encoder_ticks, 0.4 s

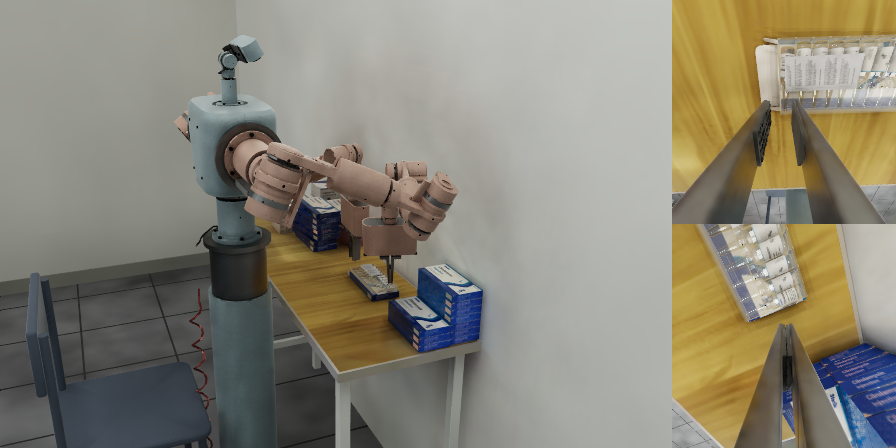R joints -24 80 19 -86 62 94 2, 405 -129 83, 9 11 -99, 92 -39 4, 0. L joints -126 -108 153 -88 -27 117 -71, 384 77 78, 1 0 -100, -7 -100 0, 19. Camera -383 -1654 871, 35 87 -34, 93 -38 0
1771,2956,2268,1066,2754,3118,2067,0,618,821,3791,1047,1746,3381,1237,19

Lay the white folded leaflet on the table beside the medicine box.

1772,2974,2266,1087,2752,3114,2049,41,622,839,3783,1018,1741,3392,1236,20
